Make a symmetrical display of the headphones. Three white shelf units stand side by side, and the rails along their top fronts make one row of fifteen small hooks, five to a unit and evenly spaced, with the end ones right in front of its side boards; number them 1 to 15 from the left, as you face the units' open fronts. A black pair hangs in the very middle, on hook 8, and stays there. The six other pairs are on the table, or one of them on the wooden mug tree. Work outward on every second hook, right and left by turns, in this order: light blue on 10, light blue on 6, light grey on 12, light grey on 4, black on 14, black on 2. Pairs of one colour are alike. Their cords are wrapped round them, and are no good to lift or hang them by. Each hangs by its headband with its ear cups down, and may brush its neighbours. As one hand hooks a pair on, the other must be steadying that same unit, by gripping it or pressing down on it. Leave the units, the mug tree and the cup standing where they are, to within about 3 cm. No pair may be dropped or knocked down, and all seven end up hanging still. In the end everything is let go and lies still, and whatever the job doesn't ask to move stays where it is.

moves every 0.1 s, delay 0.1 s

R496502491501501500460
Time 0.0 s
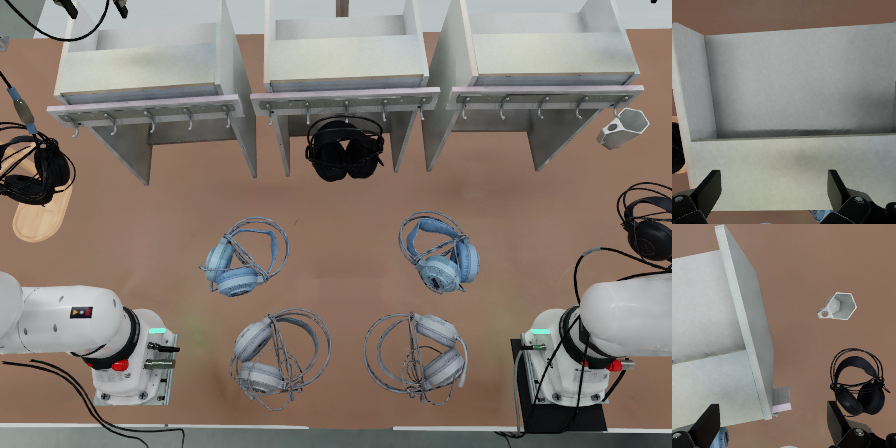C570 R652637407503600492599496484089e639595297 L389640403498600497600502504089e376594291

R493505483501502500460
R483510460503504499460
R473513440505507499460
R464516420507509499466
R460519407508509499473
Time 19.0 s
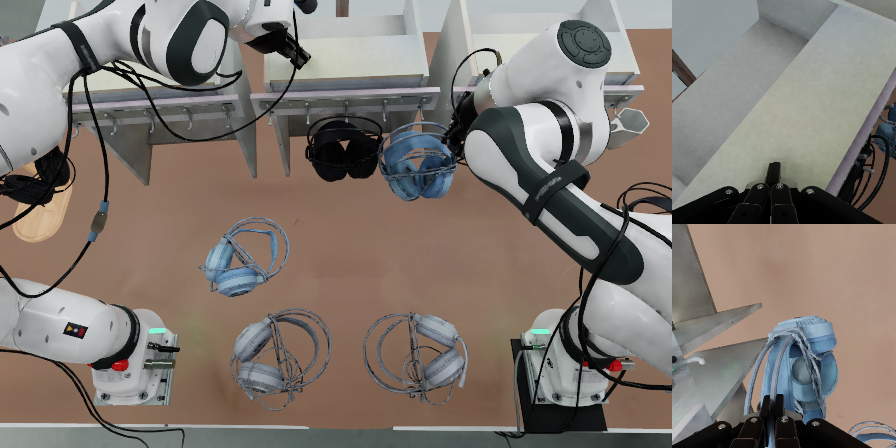C570 R554676362479595522481519404007e616604236 L483657397542585533561500421000e384593280

R508503496500501507493 L503513497
R509502497500501508493 L503513497
R510502496500502508493 L503513497
R507502496500500505493 L503513497
R504502496 L503513497
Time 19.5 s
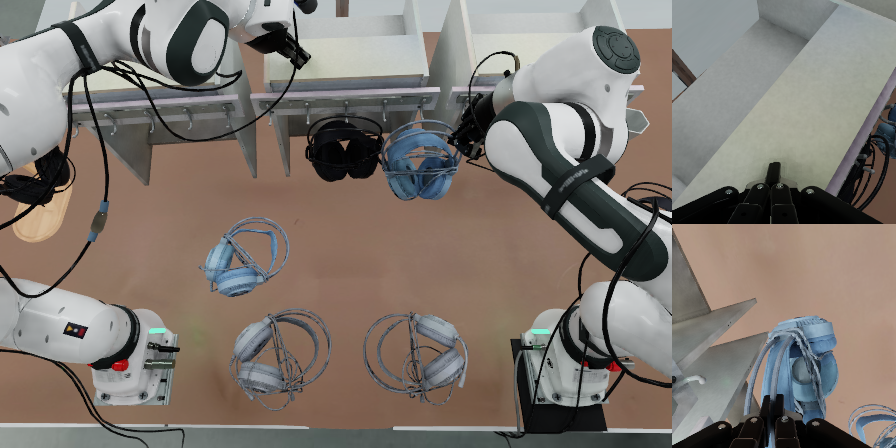C570 R558677362471593522474515404007e619604234 L483657397542585533561500421000e384593280

R500501496 L503513497
R498500497 L503513497
R498500497 L503513497
R499500498 L503513497
R500501498 L503513497
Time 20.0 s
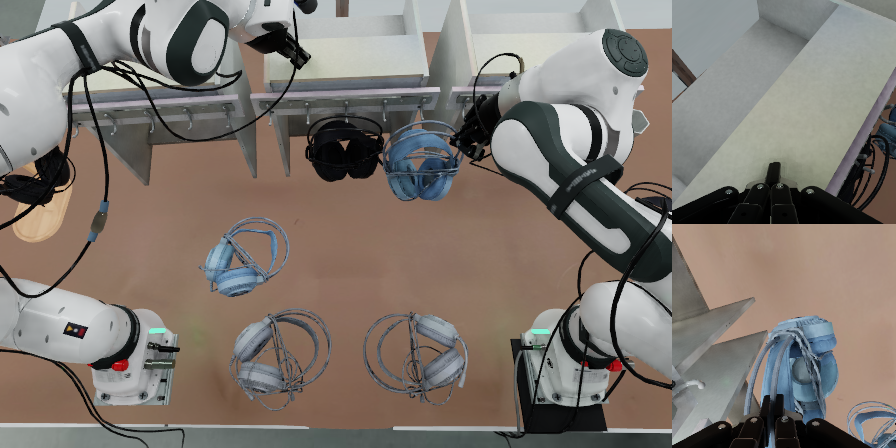C570 R558677361469593522475514404007e619604234 L483657397542585533561500421000e384593280

L503513497
L503513497
L503513497
L503513497
L503513497
L503513497
L503513497
L503513497
L503513497
R499503509501501500493 L503514497
R497507517503501500493 L503516497
R496510525505500499493 L503518497
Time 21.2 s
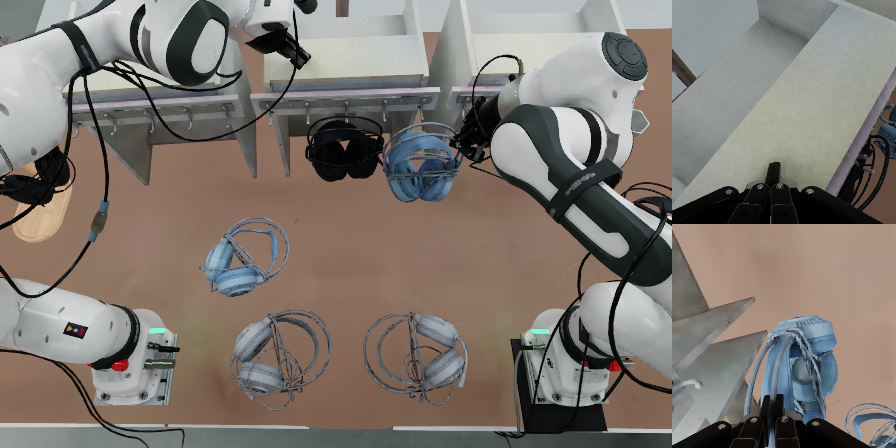C570 R558678361469592523476516404007e619605233 L483657397542585533561500421000e384593280

R495514530505500499493 L503519497
R496512524 L502519496
R495512524503499500493 L502521496
R494511522503498501493 L502522496
R493509519503498501493 L502523496
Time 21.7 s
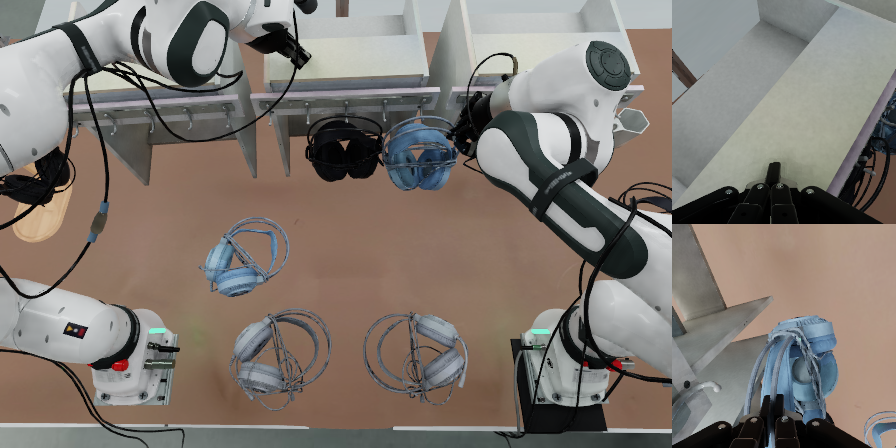C570 R558681368471591530475523406007e617604236 L484657397542584533561501421000e384593280

R494511516503498501493 L501524495
R494511514 L501525495
R495512513502499500493 L501526495498502501500
R495510511 L501526495498502501500
R496510510502499501493 L501526495498502501500
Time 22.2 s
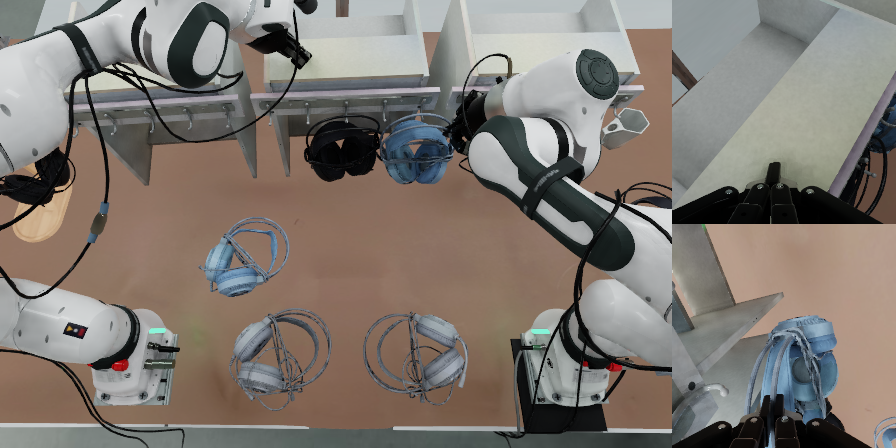C570 R557684371471590534476527407007e616603238 L484657398543584534561501421000e384593280

R496510509 L501526495498502501500
R496511508502499501493 L500526494498502501500
R495510507 L500526494497502501500
R495508506 L500526494497502501500
R495507505 L500526494497502501500
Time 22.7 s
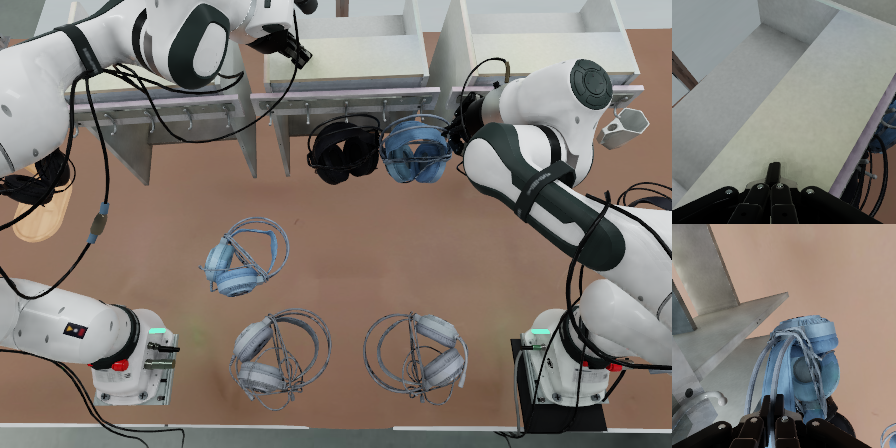C570 R557686372472589536476530408007e615603239 L484657398543583534561501421000e384593280

R496507505 L500526494497502501500
R496507505 L500526494497502501500
R496507505 L500526494497502501500
R496507504 L500526494497502501500
R496506503 L500526494497502501500
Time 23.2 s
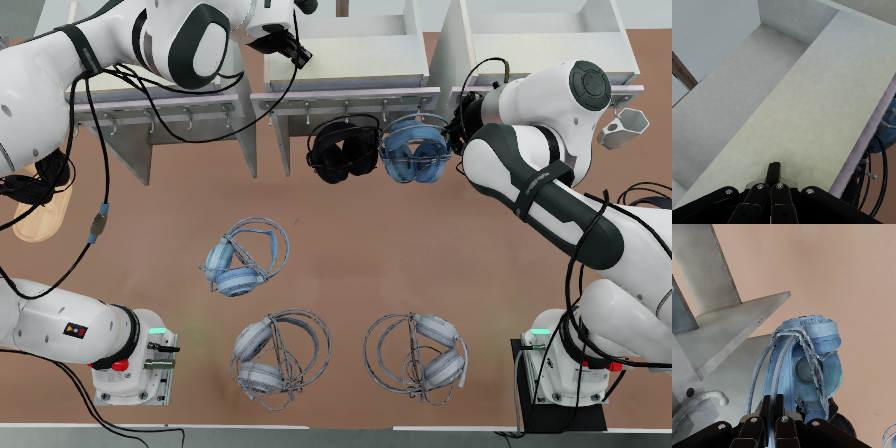C570 R557686373471588537476531408007e616602240 L484657398543583534561501421000e384593280

R496505501 L500526494497502501500
R497504499 L500526494497502501500
R497503498 L500526494497502501500
R498502497 L500526494497502501500
R498502496 L500526494497502501500
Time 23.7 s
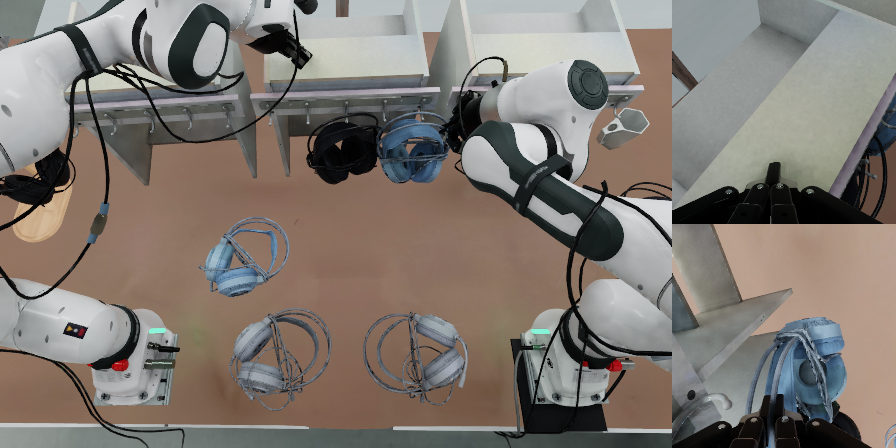C570 R556687375470588537476531408007e616601242 L484657398543583534561501421000e384593280

R498502496 L500526494497502501500
R498502496 L500526494497502501500
R498502496499499499514 L500526494497502501500
R498502496499499499511 L500526494497502501500
R499502496499499499511 L500526494497502501500
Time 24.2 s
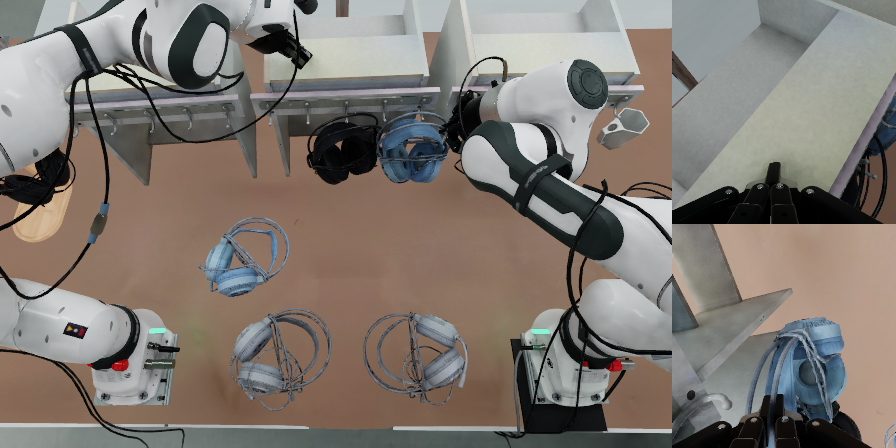C570 R556687374470588537476530408012e616601243 L484657398543583534561501421000e384593280

R500499498 L500526494497502501500
R502496501 L500526494497502501500
R503496501 L500526494497502501500
R503496501 L500526494497502501500
R503496501 L500526494497502501500
R503496501 L500526494497502501500
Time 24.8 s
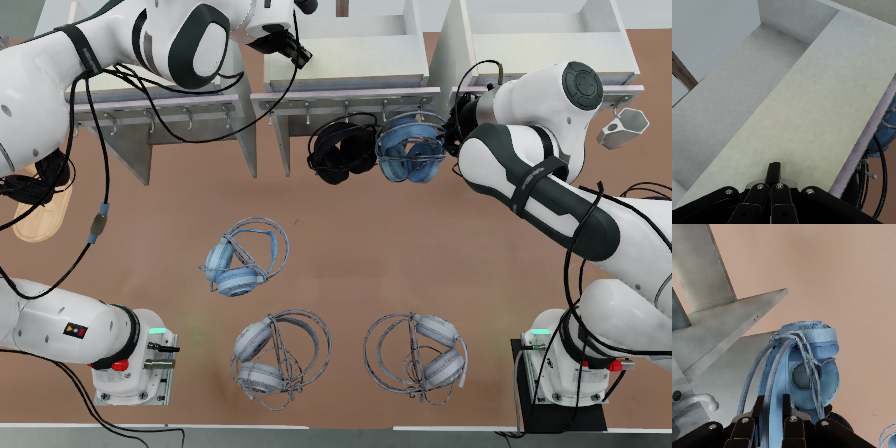C570 R555688373470589535478530407018e616601243 L484657398543583534561501421000e384593280

R503496501 L500526494497502501500
R503497501 L500526494497502501500
R503498500 L500526494497502501500
R503499500 L500526494497502501500
R507487494 L500526494497502501500
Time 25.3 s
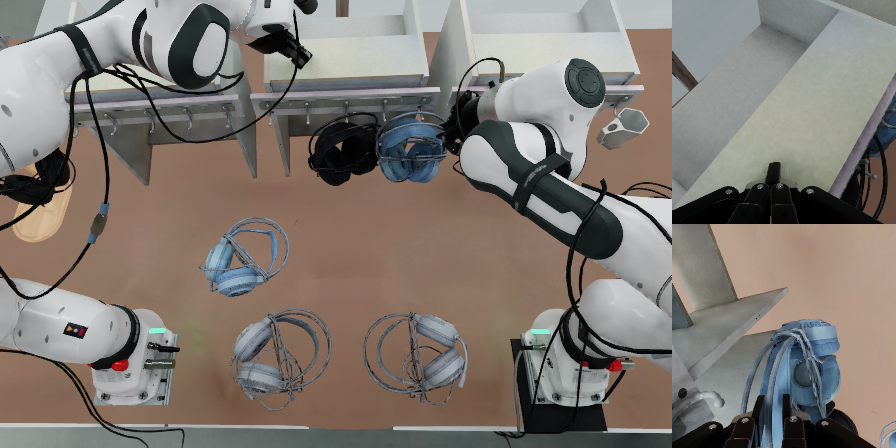C570 R555687374470589535477529407018e616601243 L484657398543583534561501421000e384593280

R511475489 L500526494497502501500
R511461482500496496500 L499518493497502501500
R509452476500491493500 L498509493497502501500
R503451473499484489500 L496487488497503502500
R498454473499479486500 L494465483497504503500
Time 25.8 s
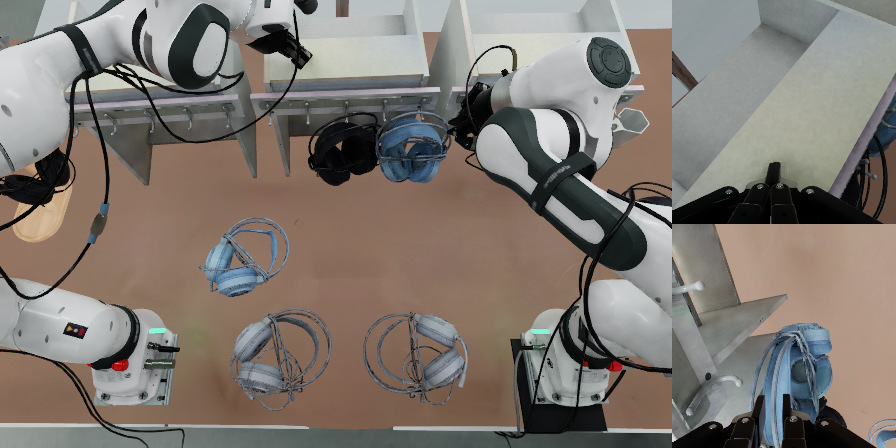C570 R559677370473591532483528406018e617603237 L484657398543584534561501421000e384593279

R495459475497476485500 L491465457498509507522
R493462477496474485500 L489468436501514510522
R492463479494473486500 L486485416502518513521
R490463480493472487500 L485499404502519514509
R488463482491472488500 L478518404502522516500
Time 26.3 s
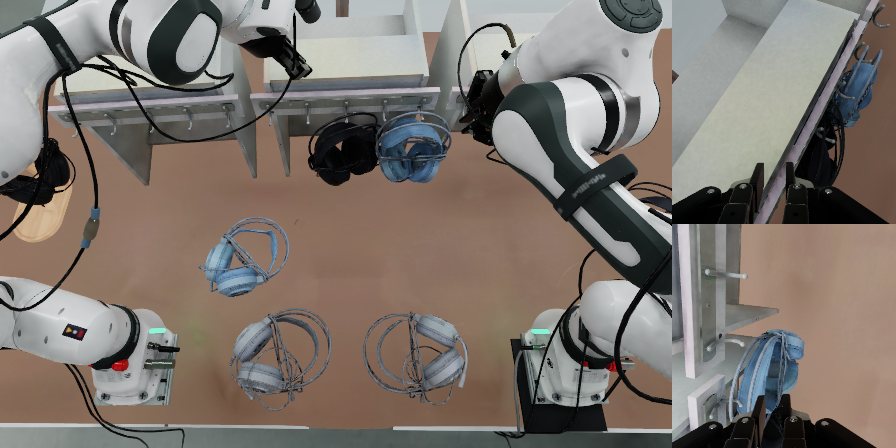C570 R560660359485596522517525405018e618604234 L483650381538589527549505413022e382592271

R486464484490471489500 L472531409502524517500
R485469488489473491500 L462549429501526518500
R485473491489475493500 L455561446500528518500
R486482495491481495500 L452572469499527516500
R486488498493485497500 L451578485498526515500
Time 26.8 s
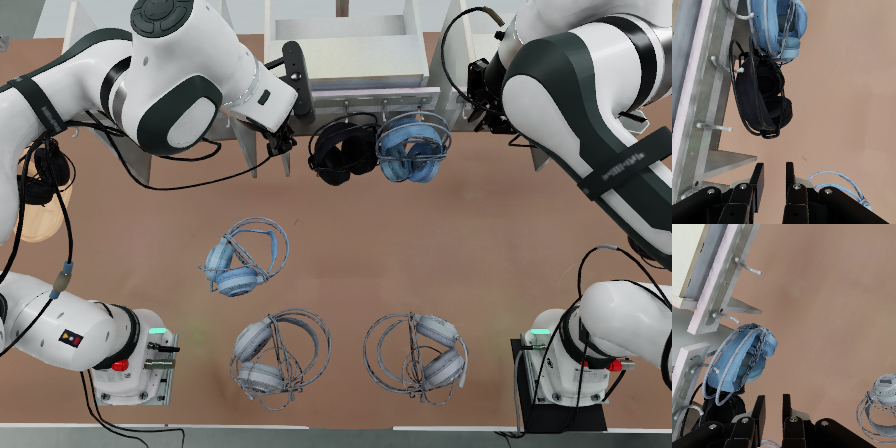C570 R559646351496599510548511413018e620601240 L475665353523596517517513402022e376593255

R487495501495490499500 L454580494498525513500
R489500502497493500500 L460581499499524512500
R490503502498495501500 L470584500498522510500
R491504502498496501500 L477587499497521509500
R491504502498496501500 L483589499497520509500
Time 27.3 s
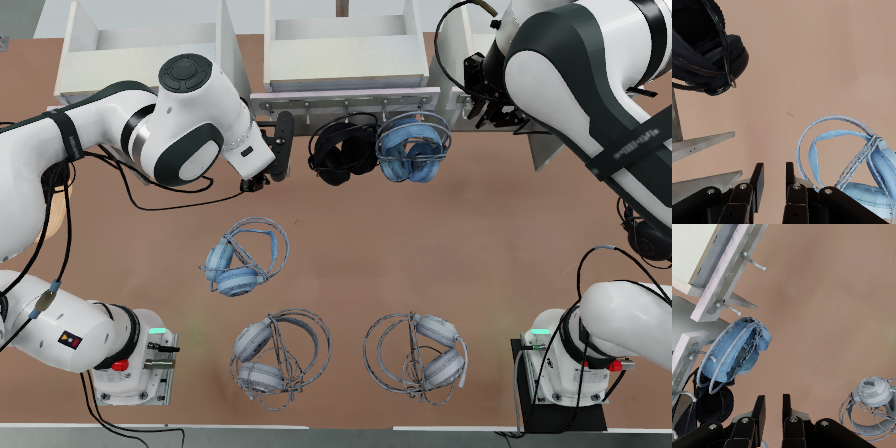C570 R558643350497600506554506416018e621598246 L459696349510599507486509401022e377593259

R491504502498496501500 L486589499497520508500
R492503503499497501500 L490580499497518507500
R494502504 L493571499497516505500
R496501504 L496551500497512504500
R497500504 L498535502498509503500
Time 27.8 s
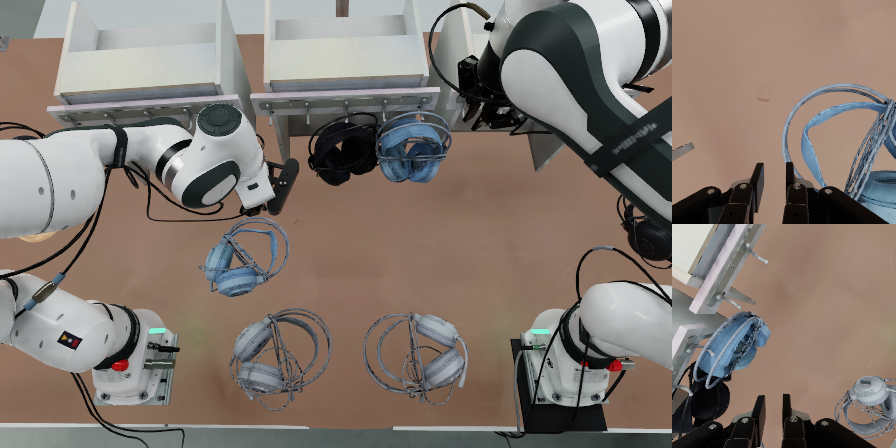C570 R556645350497600503557505418018e622597248 L454727347502600501465501406022e384593275

R499499503 L498517505500506501500
R500499501 L499505507501504500500
L499498508502503500500
L499497508502502500500
L499497508
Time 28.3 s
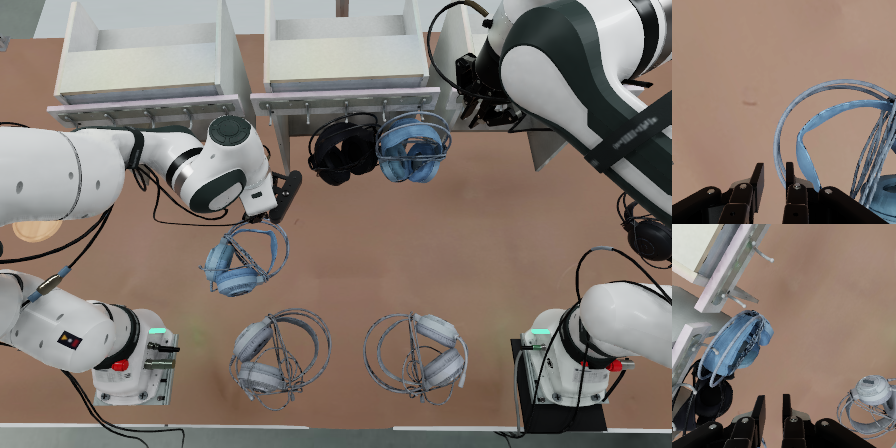C570 R556644351496600504557505418018e623597249 L454735346500600498461498408022e387594282

L499497508
L498497507
L498498505
L499498503
hold
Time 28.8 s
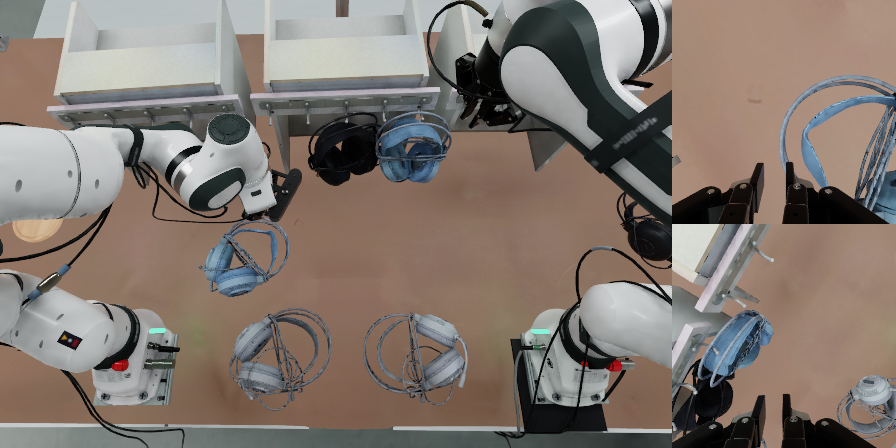C570 R556644351496600504557505418018e623597249 L453734348500600500460500409022e387594282

hold
hold
hold
hold
hold
R501502500
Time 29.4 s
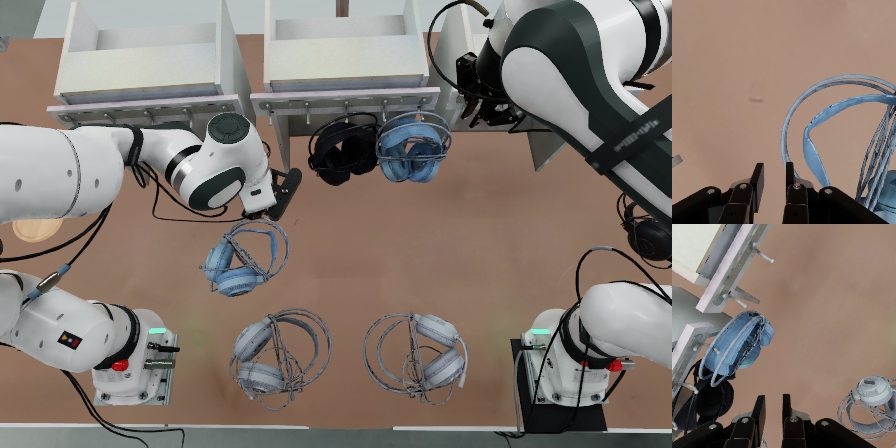C570 R556644351496600505557506418018e623597248 L453734348500600500459500409022e387594282

R501502500
hold
hold
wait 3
L500516497500498500500
L501532495500496500500
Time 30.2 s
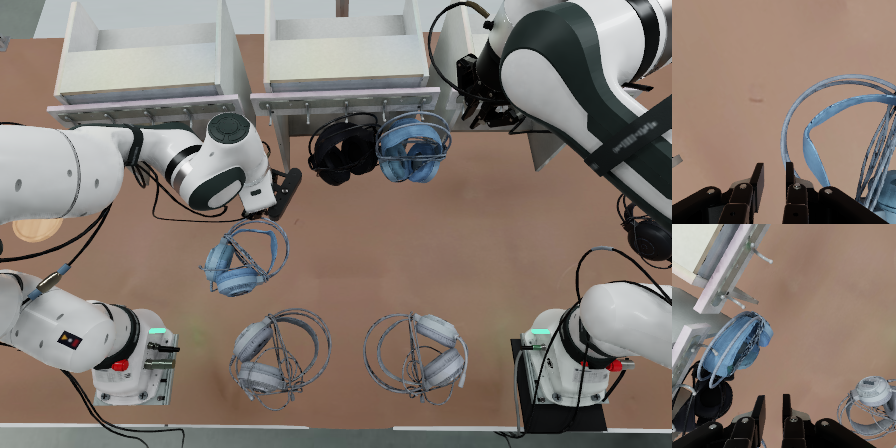C570 R556644351496600504557506418018e623597248 L453734348500600500459500409022e387594283

L501544495500495500500
L502552494499495500500
L503547495498496499500
L504539497498496499500
L503529499498497499500
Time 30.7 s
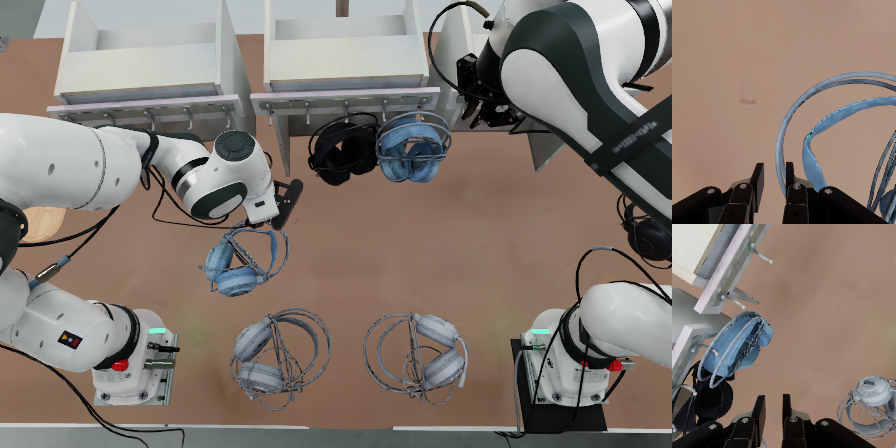C570 R556644351496600505557506418018e623597248 L453745347499600501460501408022e390596291

L503522500499497500500
L504519501499497500500
L505518501500497499500
L506520501500497499500
L505521500499497499500
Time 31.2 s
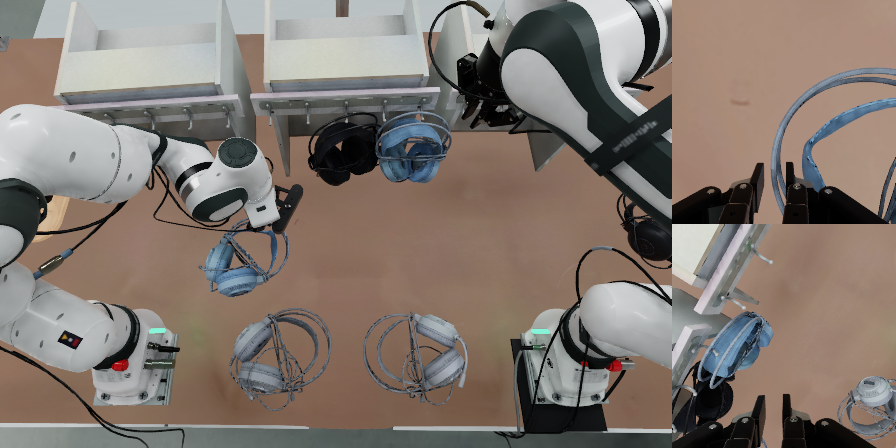C570 R556644351496600505557506418018e623597248 L452751347499600501460500408022e392598296

L505519498499496499500
L506515498499497499500
L506512498499497500500
L506509498499497500500
L506508499499497500500
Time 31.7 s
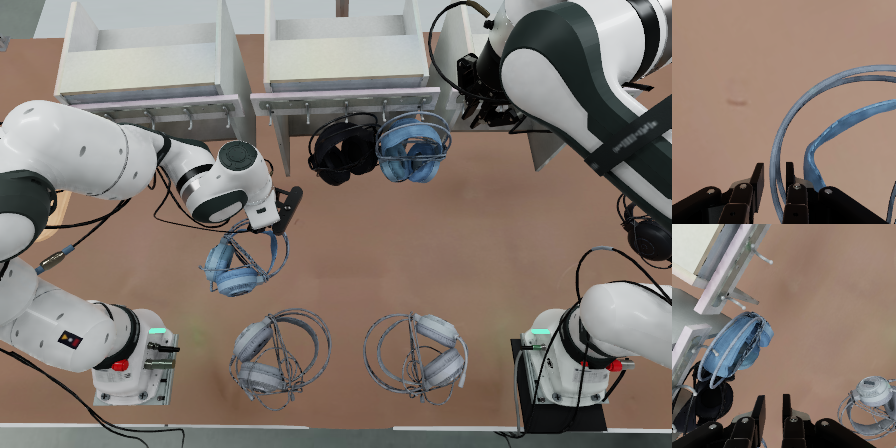C570 R556644351496600505557506418018e623597248 L452754347500600500460500408022e393600299

L506508498499497500500
L505508498499498500478
L504506499500498500478
L503504500500499499479
L502501500500499499490
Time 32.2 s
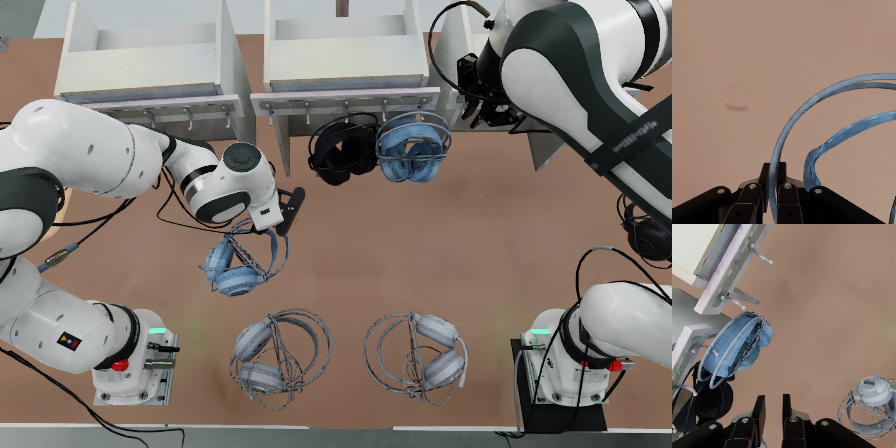C570 R556644351496600505557506418018e623597248 L453756347499600500462500407010e395600301

L502501500500499499490
L502501500500499499490
L502501500
hold
hold
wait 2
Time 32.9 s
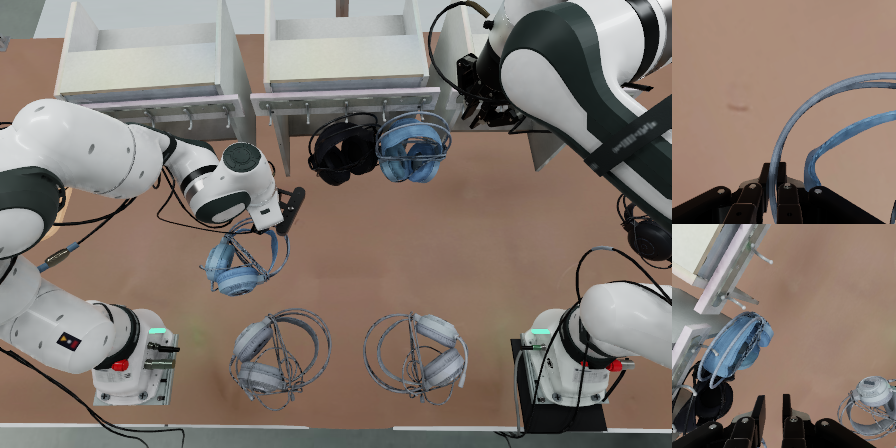C570 R556644351496600505557506418018e623597248 L453756347500600500463500407010e395601301

hold
hold
hold
R497500503501495500482 L500492499
R494500507502491500482 L500485499
R488500517506480500483 L500468499
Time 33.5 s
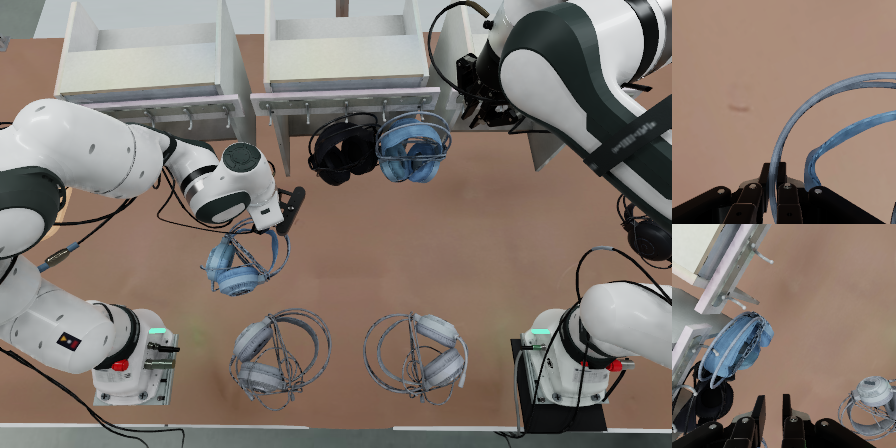C570 R556644351496600505557506418011e622597248 L454756347500600500463500407010e394600300

R483501526509469500500 L499451498
R480502538512462498500 L491435493
R478504546513459496500 L482424488501503502490
R475506555512457495500 L473419480502504503490
R472508561512456494500 L466419473502504503490
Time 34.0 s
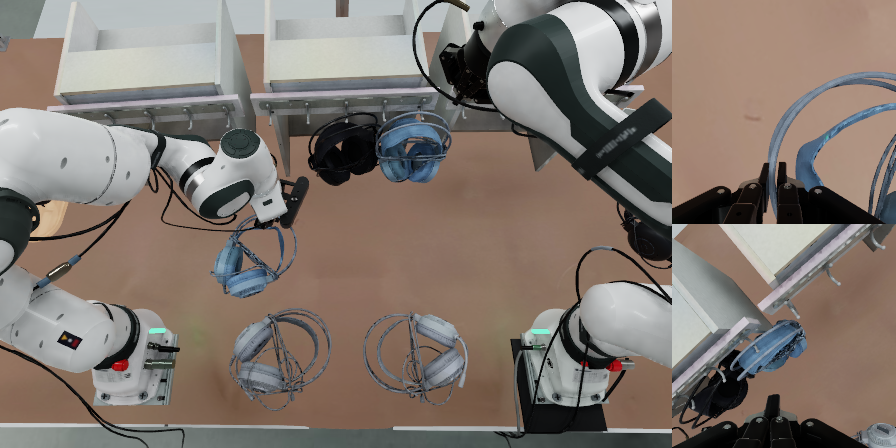C570 R550643362493598520582517446000e622597251 L458743346503600498466499406010e391597290

R470506567512456492500 L462422467502503503491
R467503571512456492500 L461424463502503502491
R465496569511458491500 L463425460502503501491
R464491567511459490500 L464426459501504501491
R464487561511462490500 L464426458501503500491
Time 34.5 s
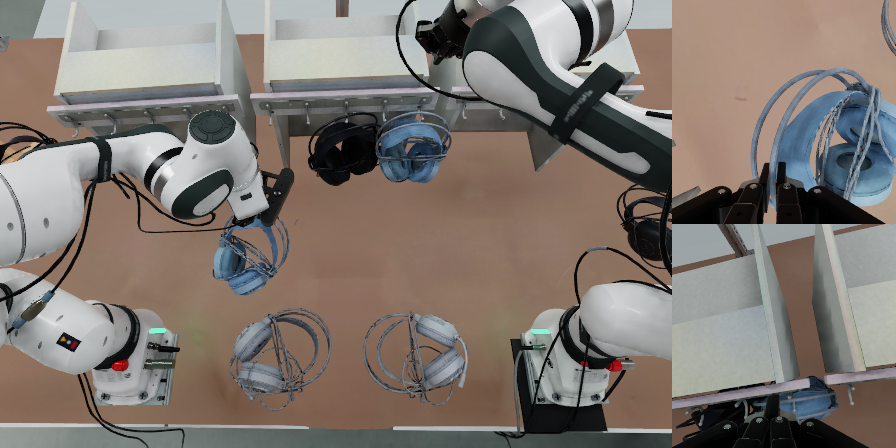C570 R544643383490594534599514491000e623593264 L451720339500600499466499406009e380592265

R465486556510464490500 L465425457501503499492
R470503544507473493500 L472420460503499497492
R475521535504480495500 L480416462505495495493
R481536525501488497500 L500416482508484492493
R484543518500492497500 L518419502512476490493
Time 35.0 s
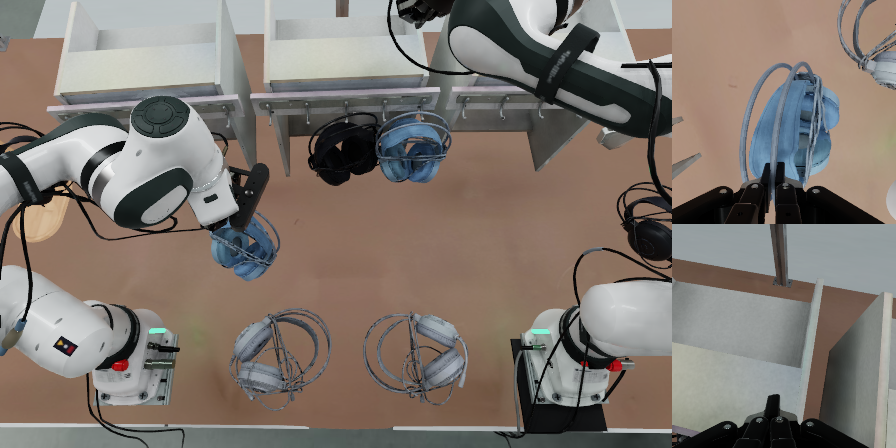C570 R535641402486590542596502528000e623593282 L444692327500600503470503405007e364599239

R488540512500494498500 L526442530512471488493
R490536507500495498500 L526465550511470488493
R492528504500496498500 L514485562509475489493
R493523502500496498500 L504497566506480491493
R493518502500497498500 L503502556502488495493
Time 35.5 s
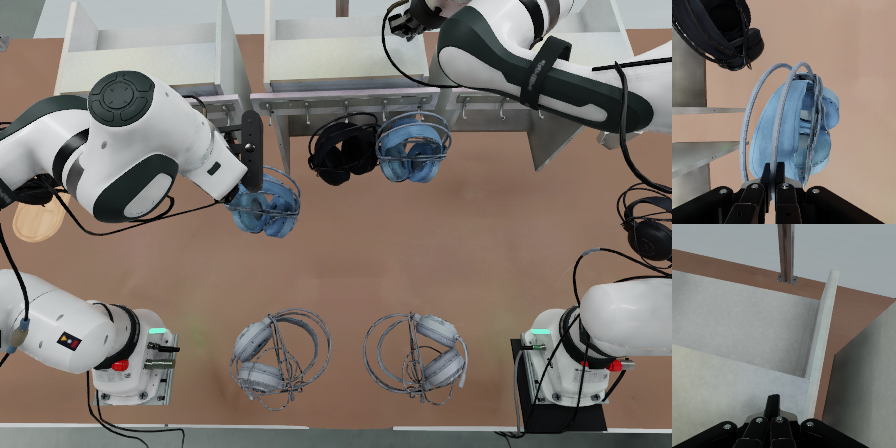C570 R533651405485590542595501532000e624594287 L452674338511597522504521402007e365601233

R493517503500497499500 L507501547500494498493
R493516503500497499500 L510498533
R493516503 L511495524
R494516503 L506492514
R494517503 L501490508
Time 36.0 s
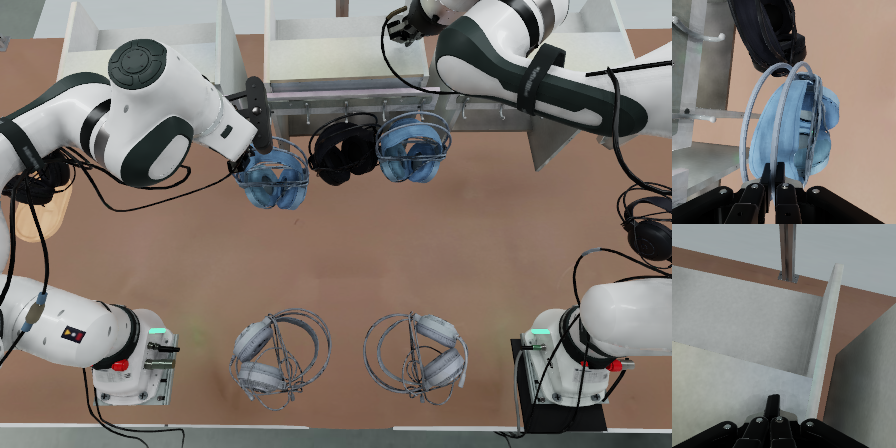C570 R533655405485589542595501532000e624594287 L454678356514596523516521404007e374596244

R494517503 L497489504
R494518503 L495489502502500502493
R494518503 L495490502502500502493
R494519504 L494491501
R494516504 L494493499
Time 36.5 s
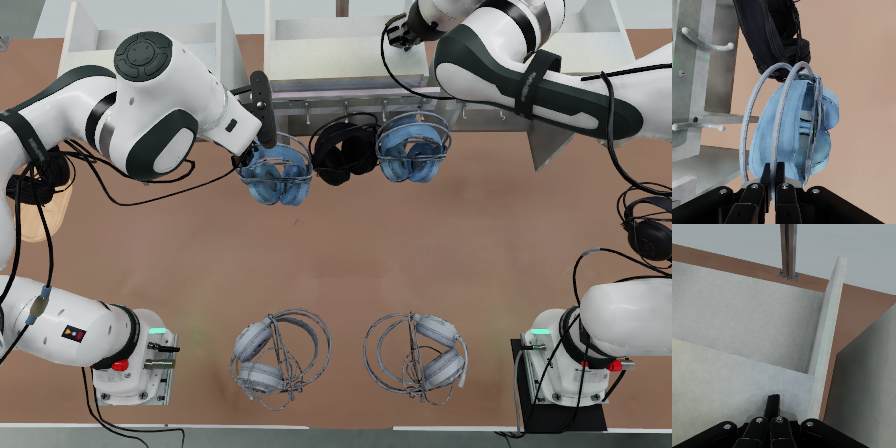C570 R533657405485589542594501533000e624594287 L456677358514596524516522404007e375595246

R494515503 L494496497
R494515503 L495497496
R495515503 L496498496
R494515502 L497499497
R494515501 L498500498
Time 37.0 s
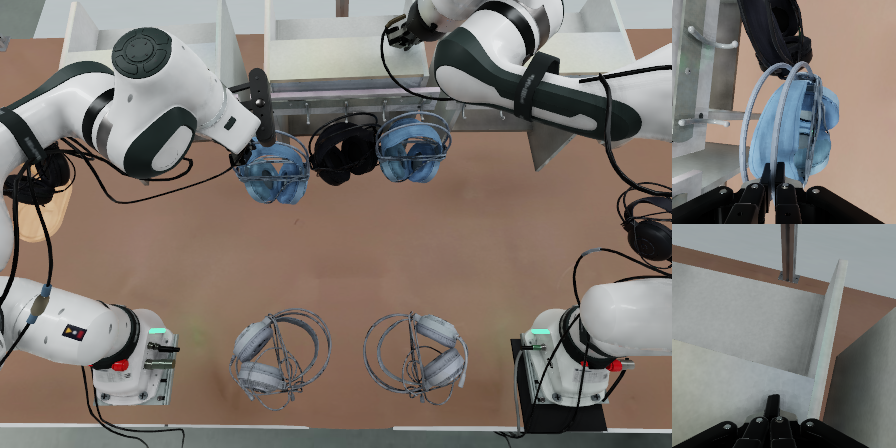C570 R533657405485589543594500534001e624594287 L455675358512596524516522404007e375596245

R494515501 L498502499
R494515501 L499503500
R495515501 L499503500
R495515501497499500500 L499503500
R495515501497499500500
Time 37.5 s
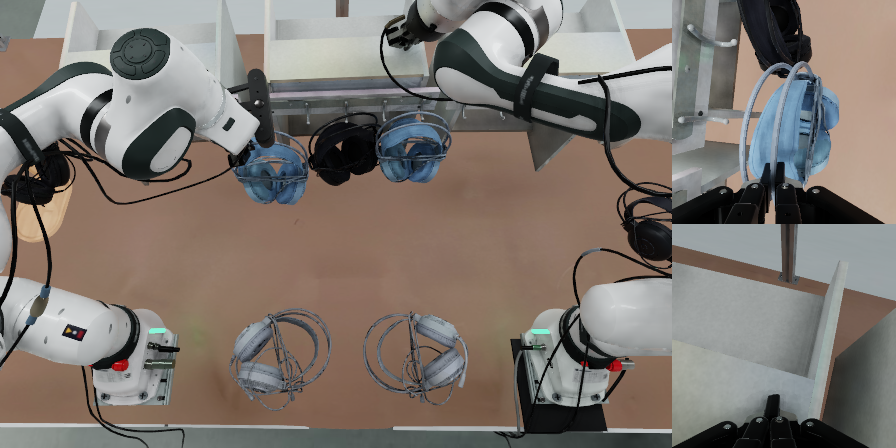C570 R533657405485589544594499534001e624594287 L454675357512596524516522404007e375596245

R495515501497499500500
R495515501497499500500
R495515501497499500500 L501499501
R495515501497499500500 L501499501
R495515501497499500500 L501499501
R495515501497499500500
R495515501497499500500
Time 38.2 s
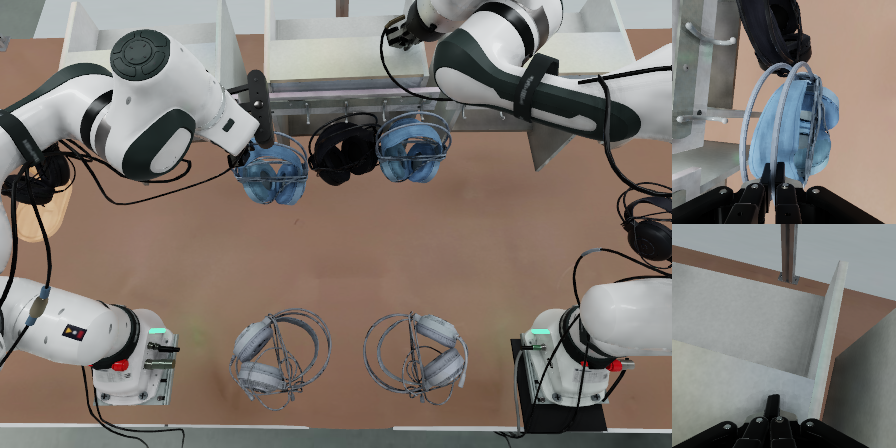C570 R533657405485589544594499534001e624594287 L454675357512596524515523404007e375596244

R495515501497499500500
R495515501497499500500
R495515501497499500500
R495517501497499500500 L502502510502501503493
R495519501497499500500 L503504521504502506493
R495521501497499500500 L504507528505502508493
R495523501497499500500 L507510531505502507493
R495524500497500499500 L511511527503501505493
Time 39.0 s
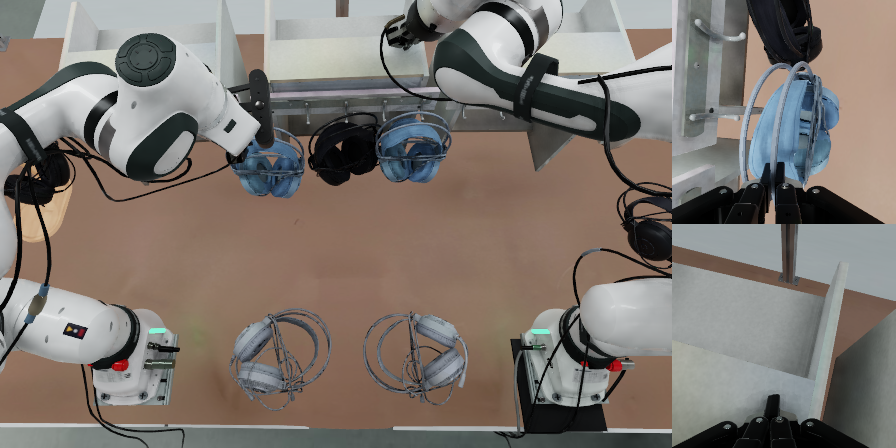C570 R533657406485589544594499534001e624594287 L453676361508595530512529405007e377596245

R496525500497500499500 L514511524502501503493
R496526499496499499500 L514511521502500502493
R496527499496499500500 L514510518503499501493
R496528499496499500500 L513508515
R496528499496499500500 L512509511
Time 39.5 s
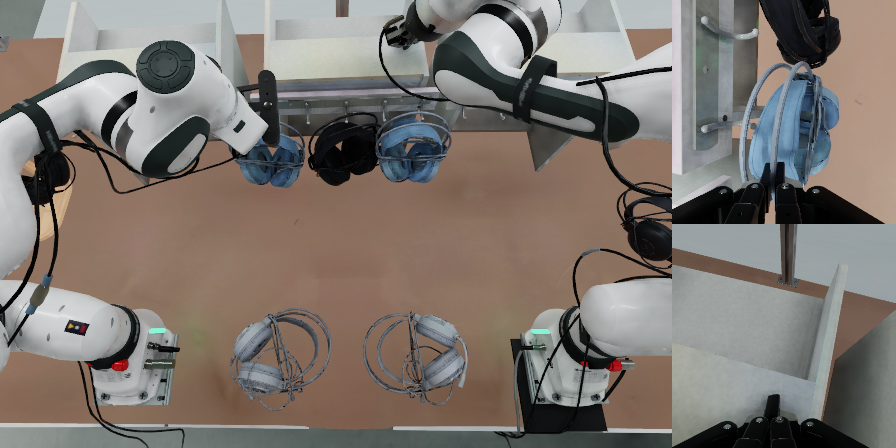C570 R532657406485588545594499533001e624594287 L453679367506594535508534406007e380595249

R497528498495499499500 L511511509501498500493
R497528498495499499500 L510513508502498500493
R497528498495499499500 L509515507502498500493
R497528498495499499500 L508513507
R497528498495499499500 L507509507
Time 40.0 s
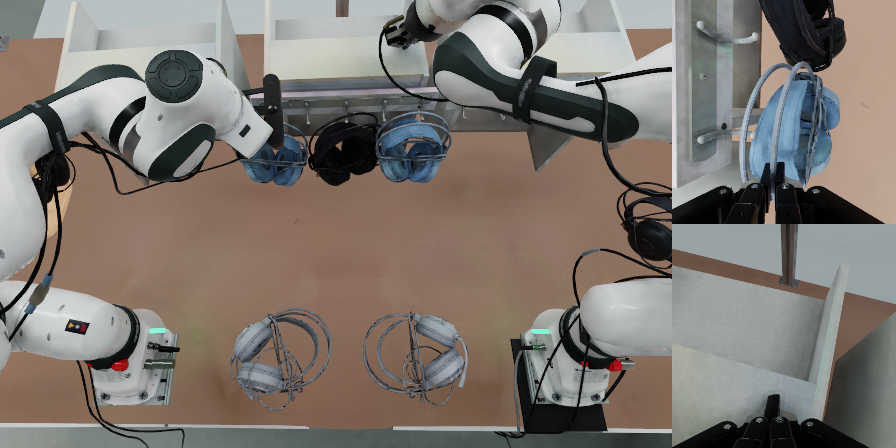C570 R532657406485588545594499534001e624594287 L455681369506593537508537407007e381595250

R497528498495499499500 L506507507
R497528498495499499500 L506507507
R497528498495499499500 L506507507
R497528498495499499500 L506507507
R497528498495499499500 L506507506
R497528498495499499500 L505506505
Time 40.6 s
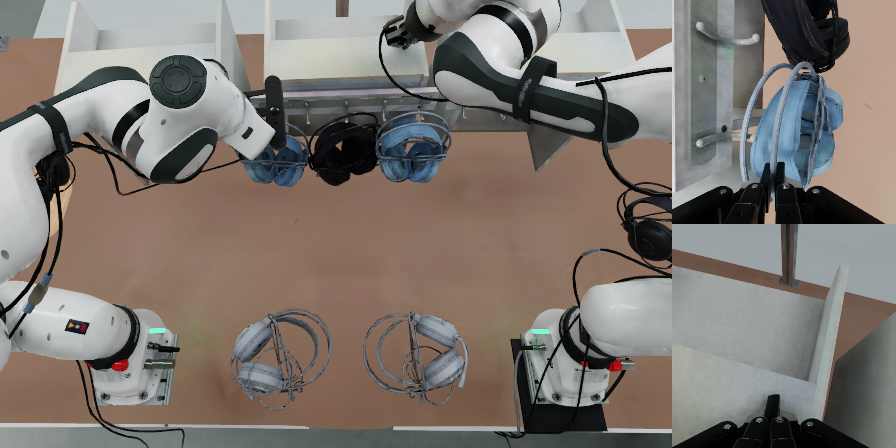C570 R532657406485588545594499534001e624594287 L455682369505592539509538408008e381595250

R497528498495499499500 L504505504
R497528498495499499500 L504505502
R497528498495499499500 L504504501
R497528498495499499500 L504504500
R497528498495499499500 L504504499
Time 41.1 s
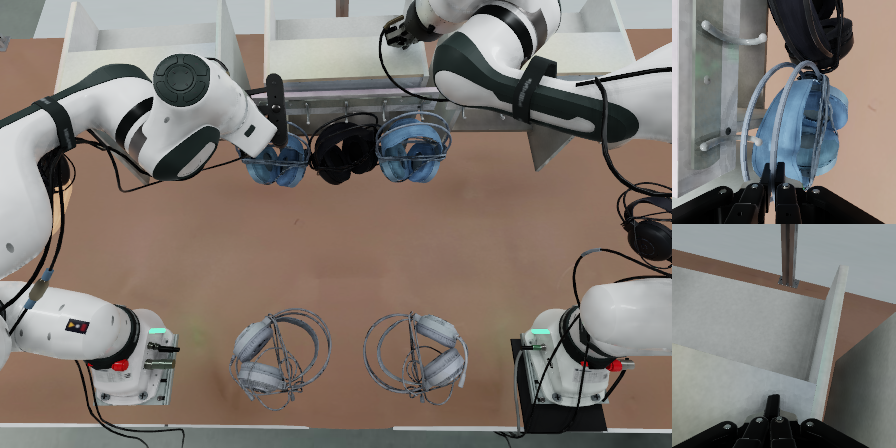C570 R532657406485588545594499534001e624594287 L456682371505592539510538408008e381594252

R497528498495499499500 L503503499
R497528498495499499500 L503503499
R497528498495499499500 L503503499499500500514
R497528498495499499500 L503503499499500500510
R497528498495499499500 L503503499499500500510
R497528498495499499500 L503503498
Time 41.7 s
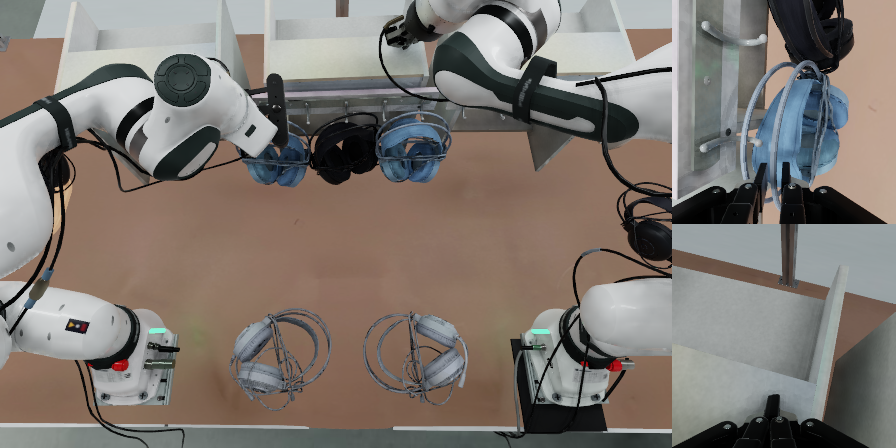C570 R532657406485588545594499534001e624594287 L456683371505592539510538408017e382594252

R497528498495499499500 L502501498
R497528498495499499500 L501498499
R497528498495499499500 L500497499
R497528498495499499500 L499498498
R497528498495499499500 L498499498
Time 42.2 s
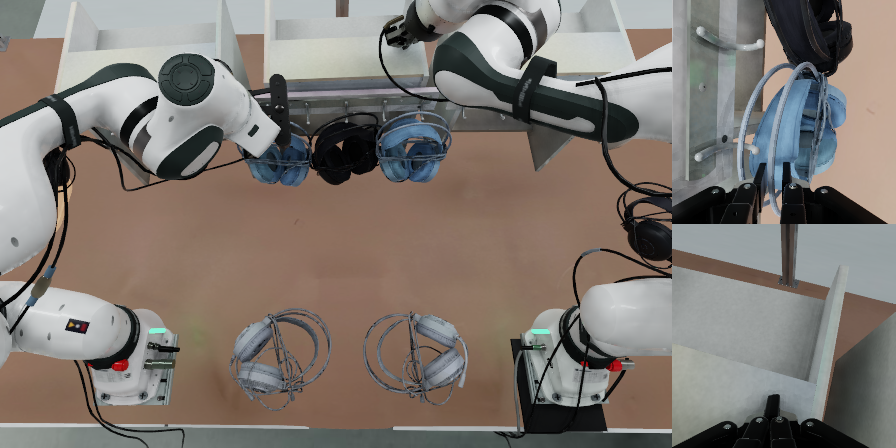C570 R532657406485588545594499534001e624594287 L457683371505592538510537408017e382594254

R497528498495499499500 L497499498
R497528498495499499500 L497499498
R497528498495499499500 L497499498
R497528498495499499500 L497499498
R497528498495499499500 L497488493
R497528498495499499500 L496477489
R498518497495499499500 L493465482499499500500
R498509496495499499500 L490457476498499498500
R498486491495498498522 L482456466494497495500
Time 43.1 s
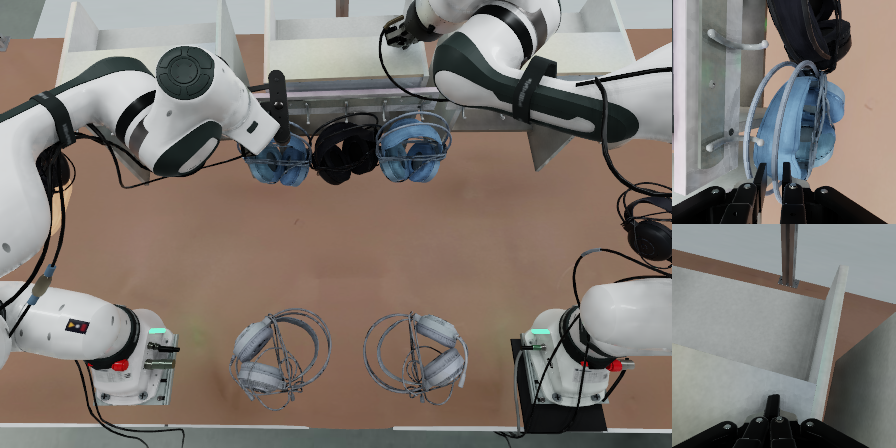C570 R532657406485588545594499534001e624594287 L456679369503593537510537408017e381595251

R499462485495496498522 L475458459490496492500
R497465462494484493522 L469461454487496491500
R495474440494472488508 L467462453486496490500
R496491422494464484500 L469464453485496489500
R499503413495461483500 L472466454485496489500
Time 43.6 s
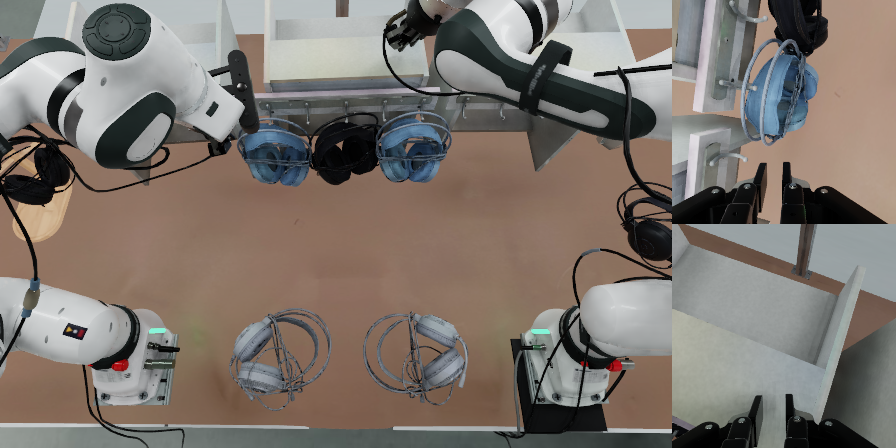C570 R531651397484591537588495548023e623594283 L445664357505597526523524406017e374598240

R502511411495460484500 L478471460487498490500
R506515413495459485500 L483476465489499491500
R509519415495458487500 L491483473492501492500
R509522416495458488500 L497487478493502493500
R510529418495457490500 L502493484495503493500
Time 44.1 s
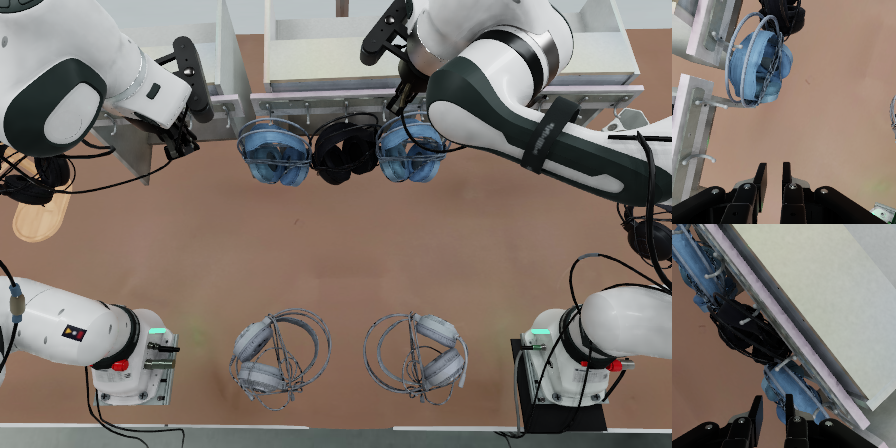C570 R528658366487596523551486585023e624593268 L434654345509599514532510406017e368601233

R511535418494457491500 L506496488496504494500
R512543419494456493500 L508497491497504494500
R513549421493456494500 L508497491498504495500
R514554423493457496500e526503477 L508497492498504495500
R513557427494457498500 L508497492498504495500
